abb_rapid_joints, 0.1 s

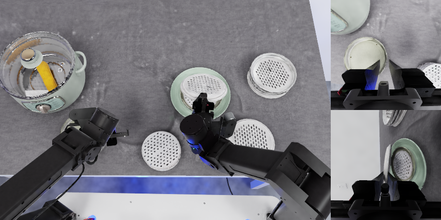R joints 48 100 38 32 49 112, 360 -99 93, 94 -8 -32, -32 1 -95, 9. L joints -33 73 44 -40 -18 -36, 252 206 67, 44 9 -89, 13 -99 -4, 25. Camera -1 -3 884, 37 2 -93, 0 -100 -2
T_ROB_R: MoveAbsJ [47.8,100.2,38.5,32.1,48.5,111.9], vmax, fine, tool0;
T_ROB_R: g_MoveTo 9.0;
T_ROB_L: MoveAbsJ [-32.6,73.5,43.8,-40.2,-17.8,-36.1], vmax, fine, tool0;
T_ROB_L: g_MoveTo 25.0;

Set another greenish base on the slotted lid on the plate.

T_ROB_R: MoveAbsJ [47.7,101.9,37.8,35.5,48.0,111.9], vmax, fine, tool0;
T_ROB_R: g_MoveTo 0.0;
T_ROB_L: MoveAbsJ [-31.3,76.7,41.0,-32.4,-16.6,-34.3], vmax, fine, tool0;
T_ROB_L: g_MoveTo 24.4;
